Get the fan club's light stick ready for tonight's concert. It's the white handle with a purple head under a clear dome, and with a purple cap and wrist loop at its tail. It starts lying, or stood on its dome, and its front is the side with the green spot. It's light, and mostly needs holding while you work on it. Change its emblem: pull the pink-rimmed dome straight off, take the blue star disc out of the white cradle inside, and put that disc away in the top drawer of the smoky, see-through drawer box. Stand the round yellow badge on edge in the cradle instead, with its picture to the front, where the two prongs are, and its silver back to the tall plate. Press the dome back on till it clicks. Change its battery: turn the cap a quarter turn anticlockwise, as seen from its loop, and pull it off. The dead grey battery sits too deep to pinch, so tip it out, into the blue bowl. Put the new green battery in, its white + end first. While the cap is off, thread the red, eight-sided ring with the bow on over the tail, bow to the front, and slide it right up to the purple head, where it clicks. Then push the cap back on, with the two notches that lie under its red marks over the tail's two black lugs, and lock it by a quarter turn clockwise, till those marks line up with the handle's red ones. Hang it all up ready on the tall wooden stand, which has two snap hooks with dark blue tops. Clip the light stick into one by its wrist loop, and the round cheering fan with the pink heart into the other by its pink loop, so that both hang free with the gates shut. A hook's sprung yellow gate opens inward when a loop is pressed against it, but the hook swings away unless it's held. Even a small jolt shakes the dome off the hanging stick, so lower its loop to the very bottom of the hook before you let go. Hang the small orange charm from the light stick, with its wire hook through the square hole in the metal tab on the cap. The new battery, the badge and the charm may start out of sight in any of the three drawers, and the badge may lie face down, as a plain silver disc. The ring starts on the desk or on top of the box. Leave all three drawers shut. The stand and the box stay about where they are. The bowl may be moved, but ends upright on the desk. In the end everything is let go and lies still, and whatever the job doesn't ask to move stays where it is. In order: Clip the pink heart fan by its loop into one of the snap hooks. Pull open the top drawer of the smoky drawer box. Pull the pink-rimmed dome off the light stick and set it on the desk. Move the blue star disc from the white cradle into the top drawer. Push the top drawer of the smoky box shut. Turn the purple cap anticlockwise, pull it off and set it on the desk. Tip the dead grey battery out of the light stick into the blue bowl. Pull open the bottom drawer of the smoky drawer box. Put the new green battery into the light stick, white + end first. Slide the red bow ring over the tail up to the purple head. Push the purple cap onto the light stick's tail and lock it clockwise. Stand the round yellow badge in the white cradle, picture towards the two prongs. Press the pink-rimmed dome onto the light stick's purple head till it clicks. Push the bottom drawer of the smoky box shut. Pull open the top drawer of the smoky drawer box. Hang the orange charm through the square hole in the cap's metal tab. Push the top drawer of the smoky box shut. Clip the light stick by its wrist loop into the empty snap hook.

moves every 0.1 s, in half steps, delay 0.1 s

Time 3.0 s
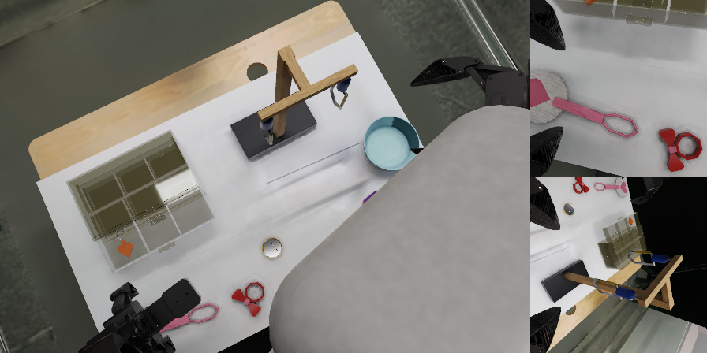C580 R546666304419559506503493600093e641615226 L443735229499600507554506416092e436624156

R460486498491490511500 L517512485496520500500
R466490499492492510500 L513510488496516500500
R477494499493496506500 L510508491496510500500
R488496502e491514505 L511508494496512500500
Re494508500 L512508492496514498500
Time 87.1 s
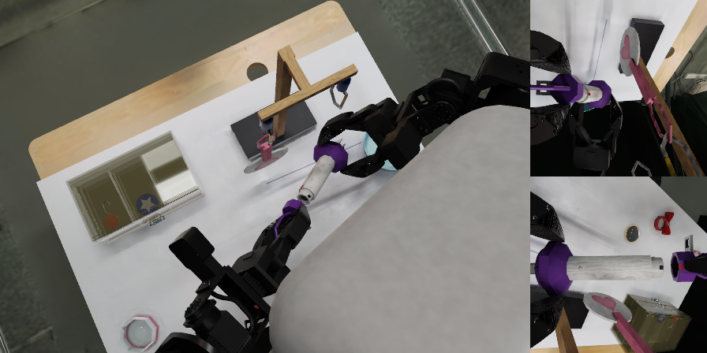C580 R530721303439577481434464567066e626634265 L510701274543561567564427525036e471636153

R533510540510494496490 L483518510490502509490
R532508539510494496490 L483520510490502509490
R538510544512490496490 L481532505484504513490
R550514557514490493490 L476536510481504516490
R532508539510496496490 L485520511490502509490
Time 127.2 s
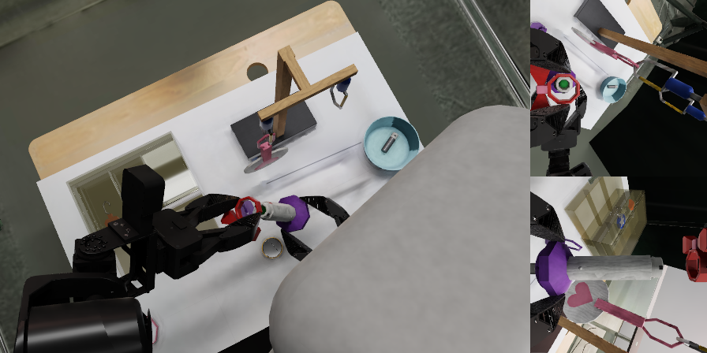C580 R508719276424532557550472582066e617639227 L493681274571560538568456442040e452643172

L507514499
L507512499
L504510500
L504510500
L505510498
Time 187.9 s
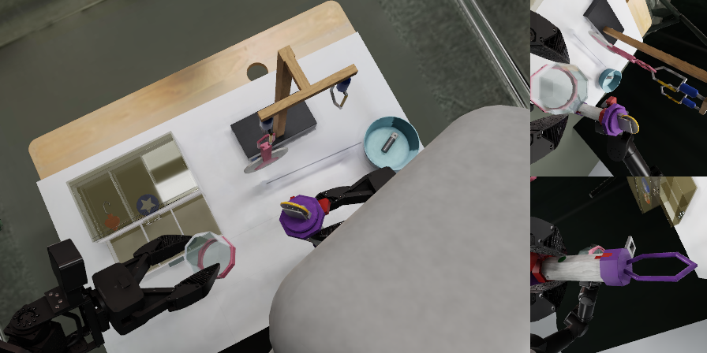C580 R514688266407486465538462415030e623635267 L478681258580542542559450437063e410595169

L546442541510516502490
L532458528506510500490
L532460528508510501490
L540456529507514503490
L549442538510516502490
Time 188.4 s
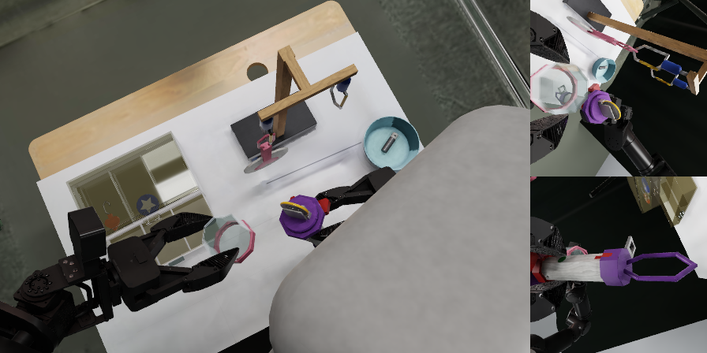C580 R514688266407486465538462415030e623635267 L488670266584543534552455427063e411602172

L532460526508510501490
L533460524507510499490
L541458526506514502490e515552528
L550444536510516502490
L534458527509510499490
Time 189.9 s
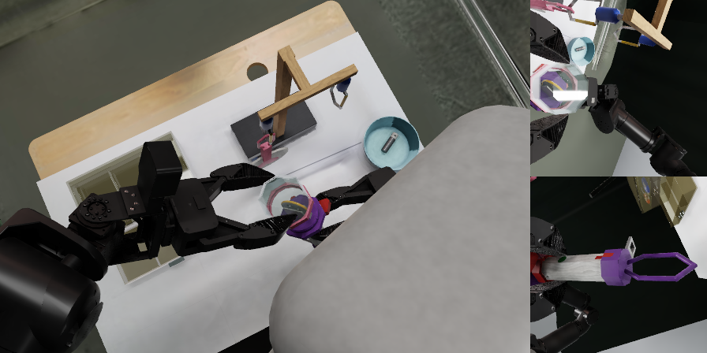C580 R514688266407486465538462415030e623635267 L507662275588543521538464415063e417621185

L509510495
L509510495
L506510496
L505508498
L505508498
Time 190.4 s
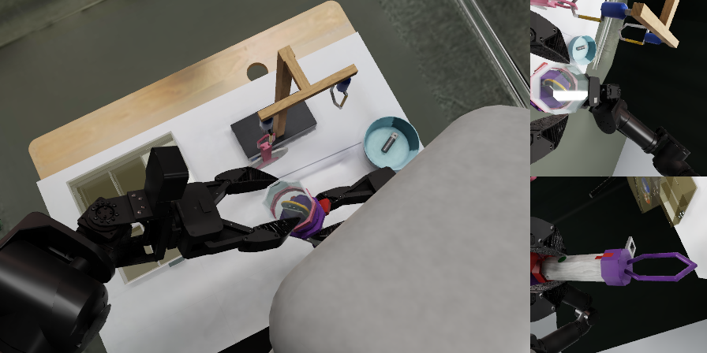C580 R514688266407486465538462415030e623635267 L508664274588543521538464415063e418622185

L505504498
L503502497
hold
hold
L508506497
L515514495
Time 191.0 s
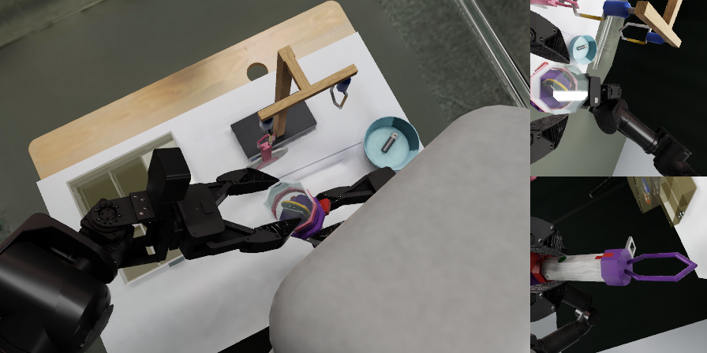C580 R514688266407486465538462415030e623635267 L508665274588543521538464415063e418623184

L516516492
L512516492
L506510496
L505508498
L506510496
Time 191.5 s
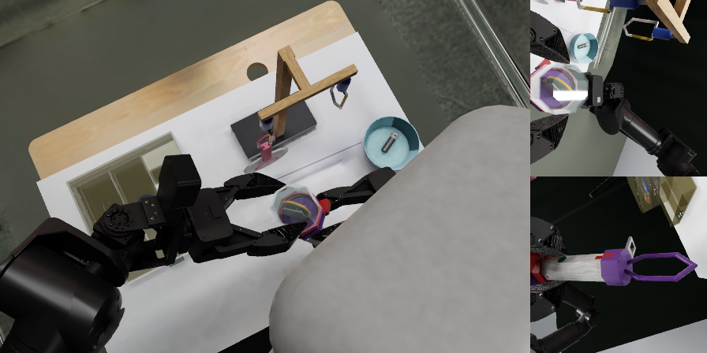C580 R514688265407486465538462415030e623635267 L510668273588543521538464415063e419624184

L507512494
L507512494
R497496501 L504510495
R497494501 L504508495
R496494500 L502504494
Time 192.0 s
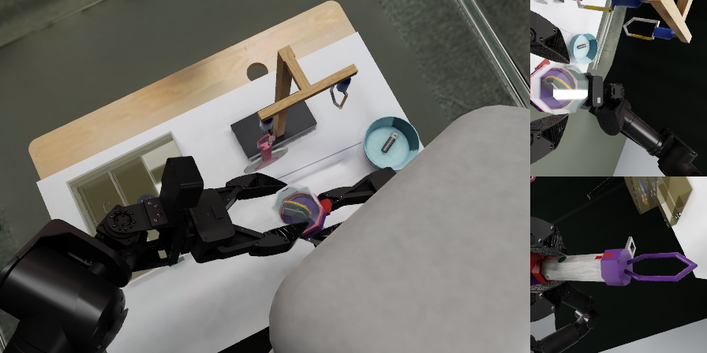C580 R514689266407487465537462415030e623635267 L511669273588542522538464415063e420624184

R496494500 L502500496
R496492500
R496494500
R496494500
R497494501
R497494501
R495494502
R495494502
R497494503
R497494503
R495494502
R495494502
R497494503
R497494503
R495494502
R495494502
R497494503
R497494503
R497494503
R495494502
R495494502
R497494503
R497494503
R497494503
R497494503 L498498499
R497494503 L496494500499500497490
R497494503 L498498499
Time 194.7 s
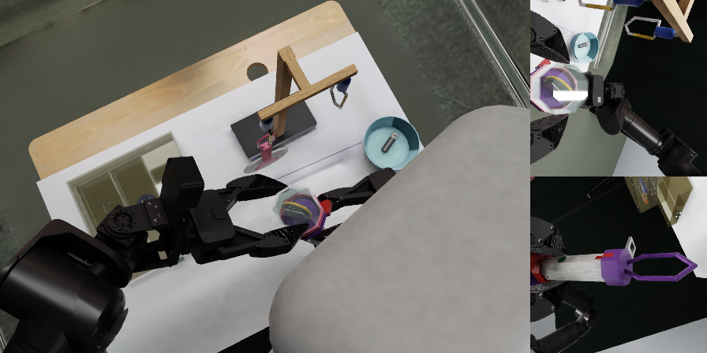C580 R514688265407486465538462415030e623635267 L511669272588542521538463415063e420624184

L500502500
R502504501 L503506499
L503508499
L503510497
L503510497
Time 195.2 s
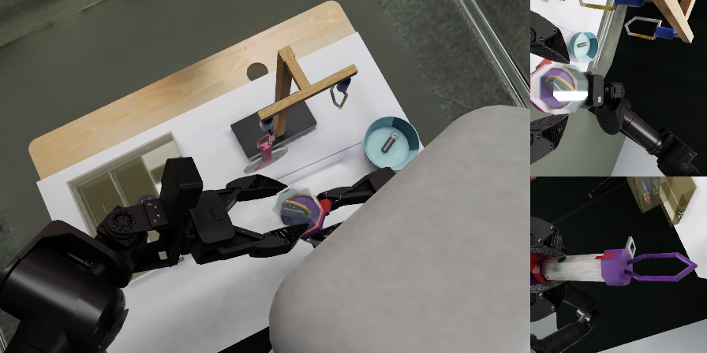C580 R514688265407486465538462415030e623635267 L511669273588542521538463415063e420624183

L504512495
L504514495
R498496499 L502512494
R496494500 L502510494
R496494500 L500506496
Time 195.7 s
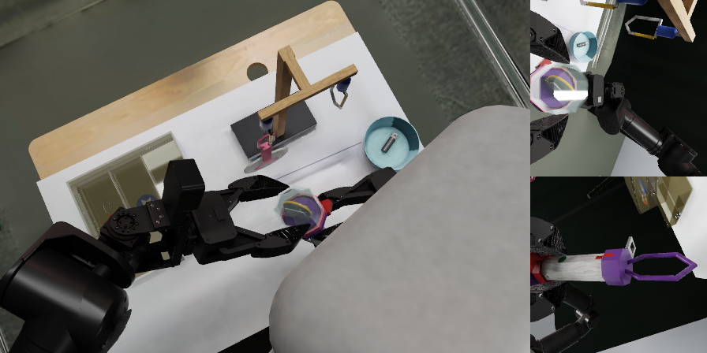C580 R514689265407487465537462416030e623635267 L512670272589541521538463415063e420625183

R496494500 L499504497
R496494500 L497502497
R496494500 L496500498
R495494502
R497494503
R497496501
R497496501
R497496501
R497496501
R497496501
R497496501
R499496502
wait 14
L499504497498500499519
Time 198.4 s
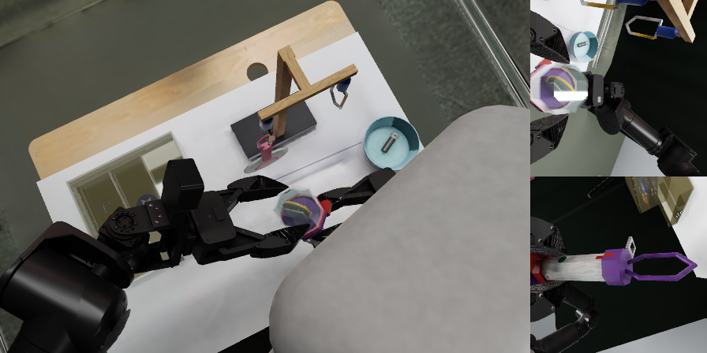C580 R514689265407487465538462416030e623635267 L511670272589541521538463415063e420625183

L499504497498500499519
L499504497500500500516
R508514497 L499498502502500501508
R508514497
R505508498
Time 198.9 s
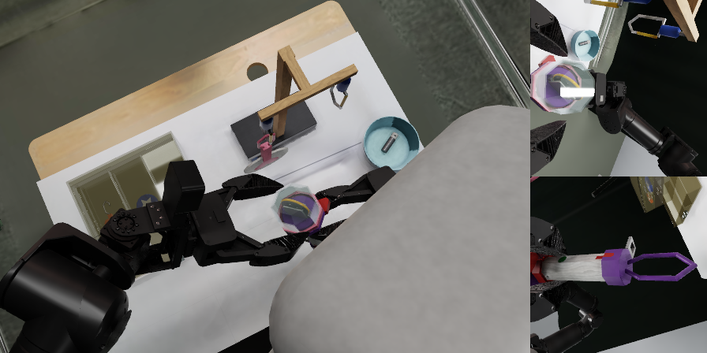C580 R513687266407485465538463415030e623635267 L512671272589541521538462415080e420623182

R503504497 L471486497
R503504497 L446474490
R502504496 L447478493
R502504496 L447490491501494503500
R502504496 L441496485499488502500
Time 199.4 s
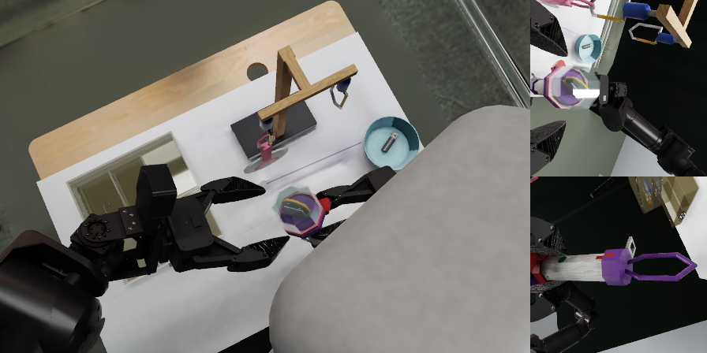C580 R513688266407486465538462415030e622636266 L501667269588541523540462416080e415615178

R497510497486502498490 L444530483497478507500
R491516496472504499490 L457556482497470512500
R492514492477504499490 L478546480497478507500
R492514492477506499490 L479546478495478507500
R491518496468506498490 L469554485498470510500
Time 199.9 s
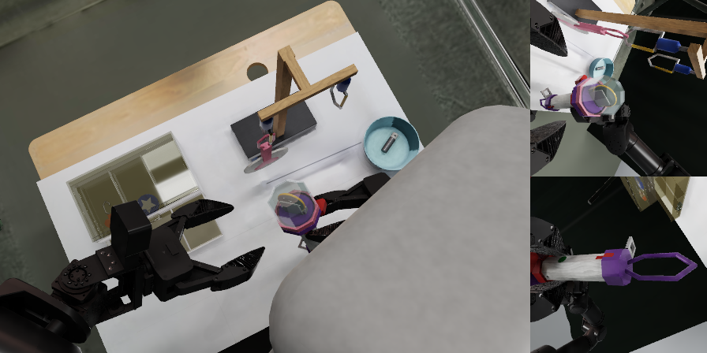C580 R512690266406481472534448422030e620638264 L492676267578548540559465427080e413605170

R490514492475504498490 L478546480497478507500
R492514494476504501490 L476548479495478507500e508492475
R491516496470506500490 L467554484498472510500e514498471
R492514494477506499490 L476546484497478507500
R494514493477506499490 L478546485498478506460
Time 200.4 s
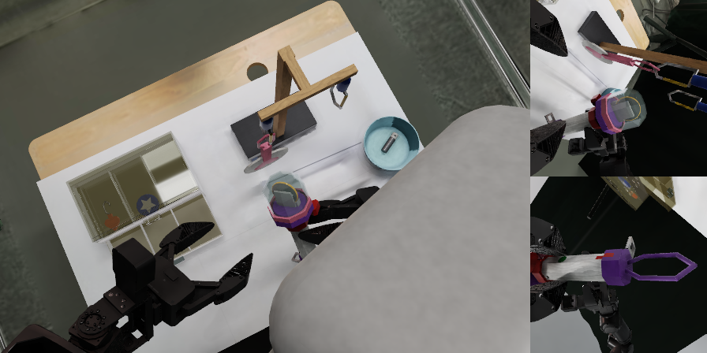C580 R509694265405475483530429436030e616641260 L485690262562555556578469445077e416603163

R492518494468506500490 L469554487499470508460
R492514494474504500490 L478548480495476507460
R492512494477504499490 L482548482495476507461
R491516496470506499490 L471554486498470510473
R492512494476504501490 L479546483498478506484
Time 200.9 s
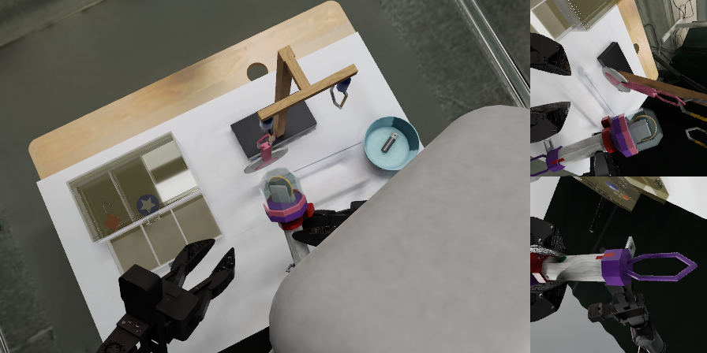C580 R507697265404472494527416453030e614643257 L478702259543561567590475465023e421606158

R492514494476504501490 L479546483498478506494
R491518496470506499490 L469556487498470510500
R493512495477506499490 L481548483498476506500
R493512495476506501490 L481546483498476506500
R490518498468506500490 L467554484498470510500
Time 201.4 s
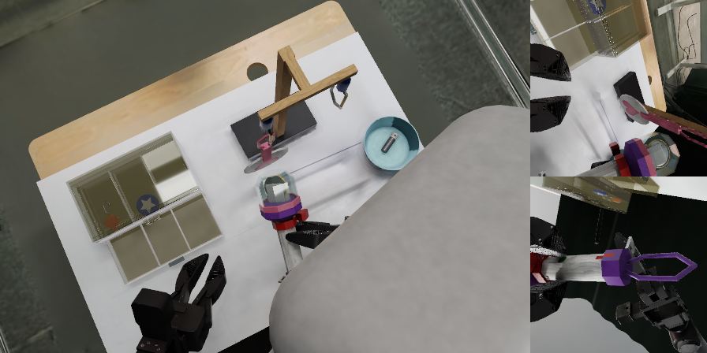C580 R504700264404472505525408471030e611645253 L472714256524564573597481485017e431613152

R492514494475504498490 L479548483498476506500
R493512495477506499490 L478548485498476506500
R491514496470508500490 L467556484498470510500
R492512494476504501490 L477546486499476508500
R493514497477504499490 L477544488499476508500
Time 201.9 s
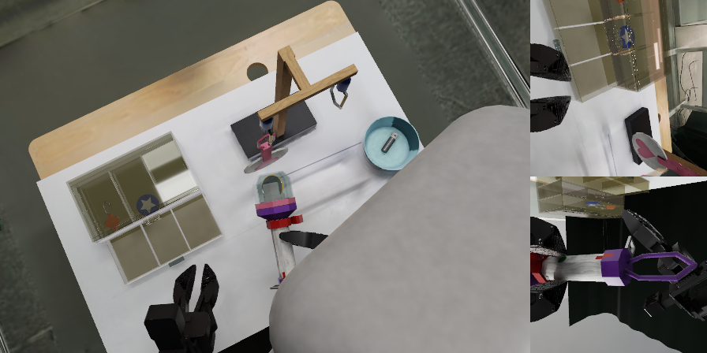C580 R502704263405475516525403493030e609646250 L466728251502567574599488508017e444621148

R492516499470506499490 L465552490498470510500
R493510495476504501490 L477546488498476506500e563534500
R493508495476506501490 L476546490500476506500e565534505
R492512499470508500490 L464554487500468511500
R493508495476504501490 L473546487499476508500
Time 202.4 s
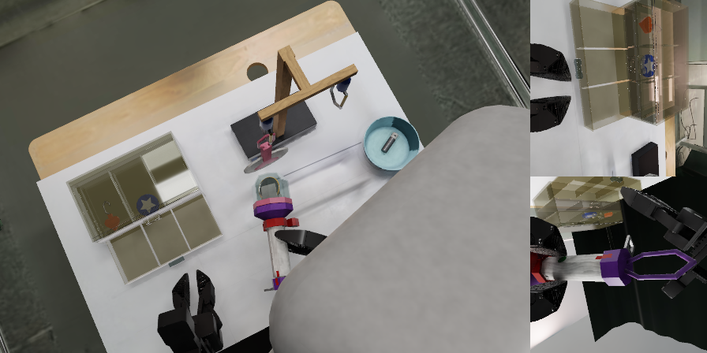C580 R500707264406481528524404516030e608646248 L459740247479567571595496532017e458629149

R493508497474504500490 L476534501500480506500
R493512501465508501490 L466534510499480508500
R492510499461508501490 L471522527500488504500
R491510496461508499490 L471506538
R494506500463508500490 L468498545
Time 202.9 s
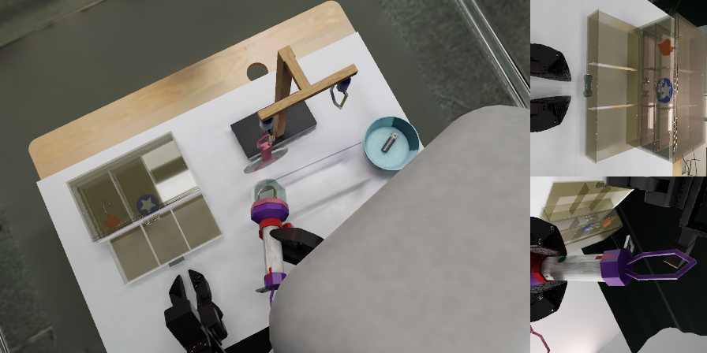C580 R498710264408491538526413542030e608646244 L454747250468567567590500543017e466636154

R496504498467506502490 L472496547
R498502499476506501490 L476494542
R500502500483504499490 L478494537
R499500497485502500490 L480494533
R500500500488502502490 L481494529
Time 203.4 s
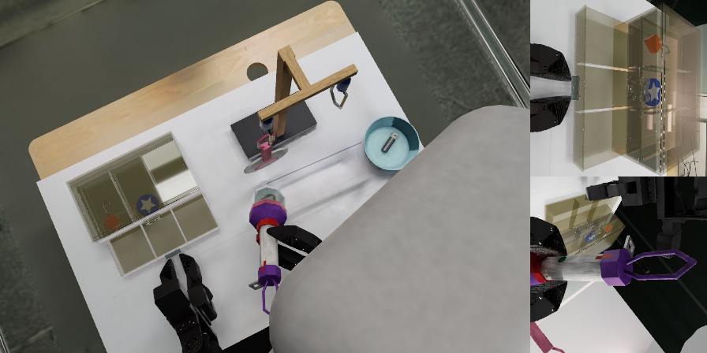C580 R497711264410500543528425559030e610645242 L449748258468568566590500543017e464639158

R500500500491502501490 L485494526
R501502498491502501490 L486496523
R499498497493502501490 L488496519
R499500497494500500490 L489496515
R499498497494500500490 L489496515
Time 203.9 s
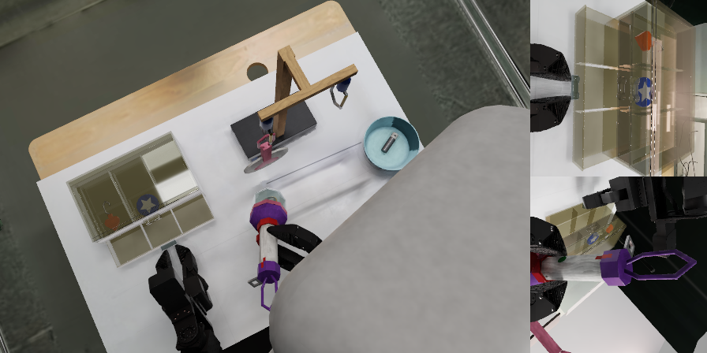C580 R496712264410503544529428563030e610645241 L448747261468567567590500543017e464640160

R501498498495500502490 L488496514
R501500498495502502490 L488496514e508504506
L491496511e509504504
L493496506
L495496502
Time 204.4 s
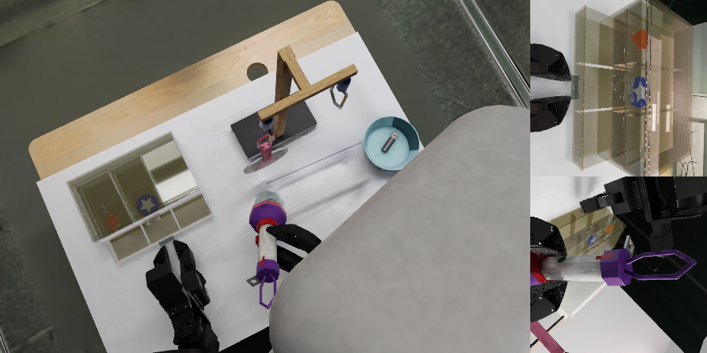C580 R496712264411504545530430565030e611645240 L447747263468567567590500543017e465641161

L495496502
L495496502
L495498502
L495498502
L495498502
L495498502
L495498502
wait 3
R498502504484500498490 L487500525
R495506507467500497490 L476500548
R498500510463496496490 L478496549
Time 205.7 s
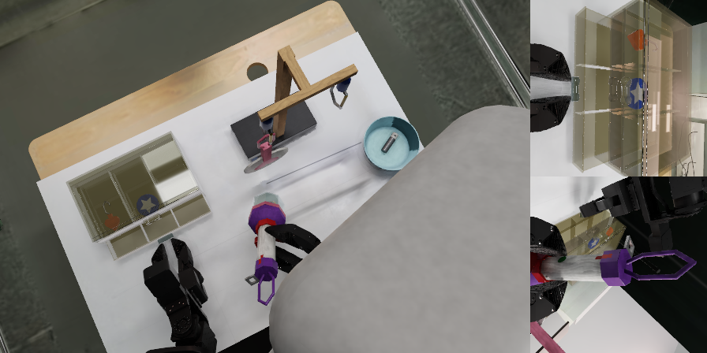C580 R495713265411513543528442576030e614643241 L444747269468567567590500543017e464642163

R501498513464494494490 L484496534
R505490519463494496490 L490502524
R507486520463494496490 L490500524
R510480524464494494490 L493498517
R512476524464494494490 L498500506
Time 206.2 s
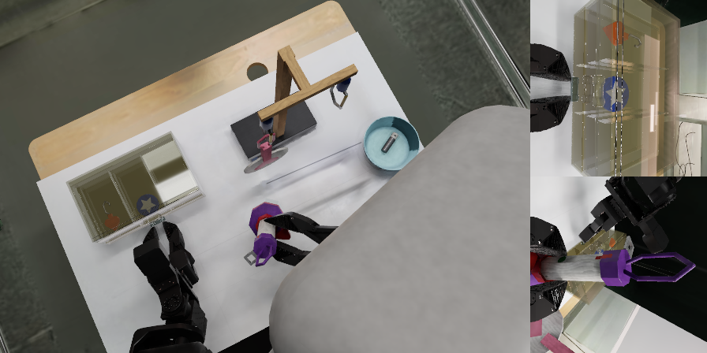C580 R497711269410531530521471593030e623638244 L441747273468567567590500543017e463644167

R513470527463492496490
R515470528463492496490
R509478521482496497490
R506480518484496498490e514488508
R510486513476496496490e515486511
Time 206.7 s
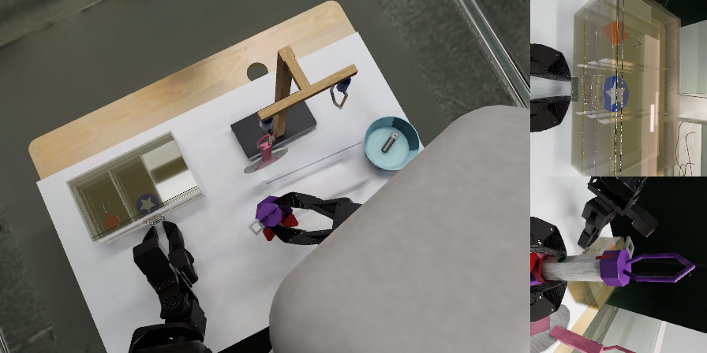C580 R499705274410541516516496599030e630633250 L441747273468567567590500543017e463644167

R511482522479498498490
R506490511490498498490
R504490510492496499490
R505490509488496497490
R505490515490498498490
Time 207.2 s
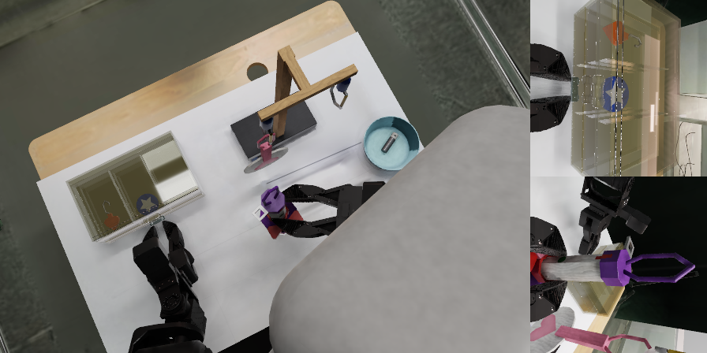C580 R501703276411544509514508599030e632631252 L441747273468567567590500543017e463644168

R502490512492498499490
R504494510492498499490
R502492510492498499490
R505494509490498498490
R501494507494498498490
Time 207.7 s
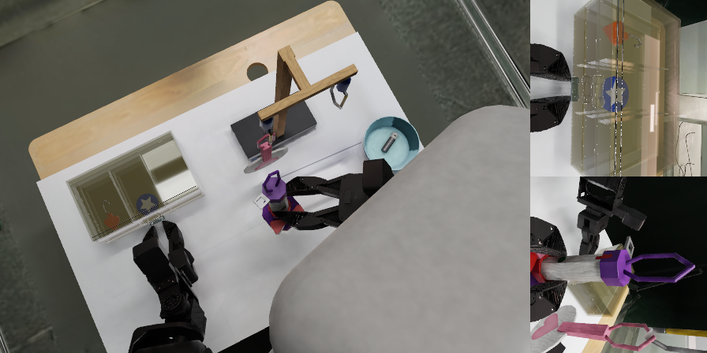C580 R501701277411545504513517598030e633630255 L441747274468567567590500543017e463644168

R501498507
hold
hold
hold
L513490475502500501535
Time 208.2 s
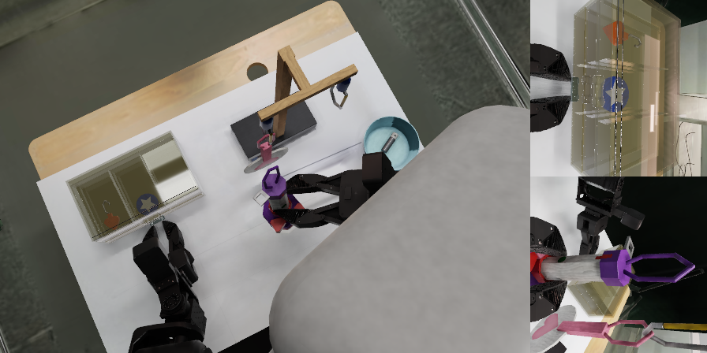C580 R502701278411546504513517598030e633629256 L442746274468566568590500543021e463643166

L525482450504500502535
L523494449500500500527
L508468475503500503511
L495424502514500508500
L489432517512500507500
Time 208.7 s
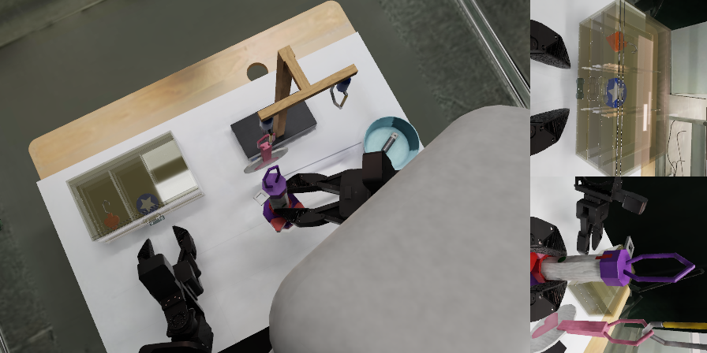C580 R502701278411546504513517598030e633629256 L443736270465560572590500544052e463640161

L487460521505500504500
L487482521
L488496513
L493506506e507504505
L496506505e508506506
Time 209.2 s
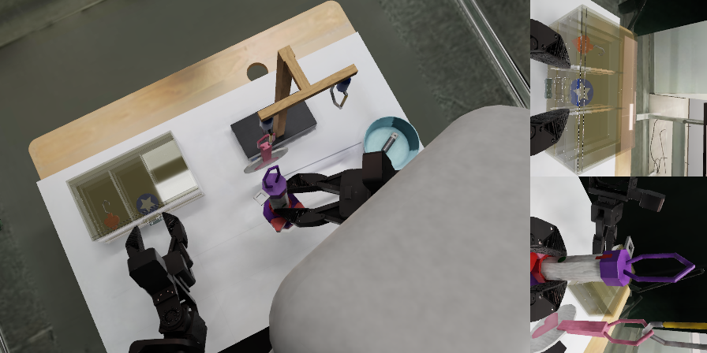C580 R502701278411546503513517598030e633629256 L440730276464557574590500543052e461639160

L497506501
L499506497498500499460
L502506496498500499460
L502504496500500500460
L500506494499500502468
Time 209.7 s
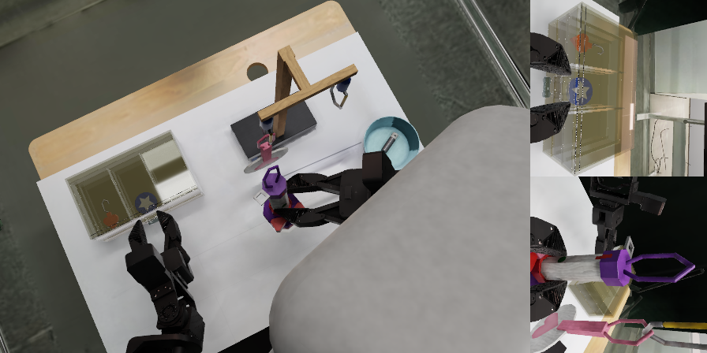C580 R502701278411546503513517598030e633629256 L440730276465557574590500543034e462640160

L500506494497500501468
L500506494498500499468
L500504494
L500506494
L500506494
L500504494
L500506494
L500506494
L500504494
L500506494
L500506494
L500504494
L500506494
L500506494
L500506494
L509506478
L517506459
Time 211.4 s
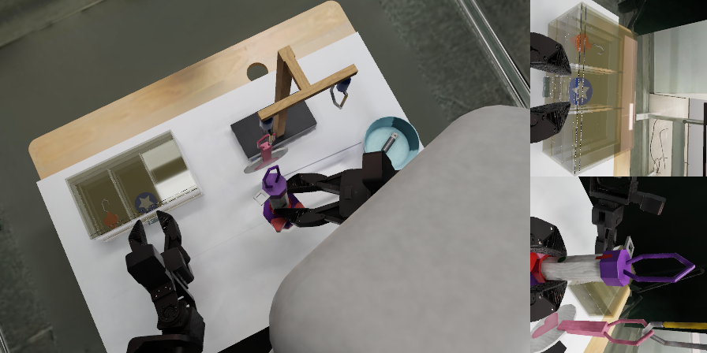C580 R502701278411546503513517598030e633629256 L440730276464557574590499543034e463639159

L527506440
L533506431
L524506447
L521506455
L520504456
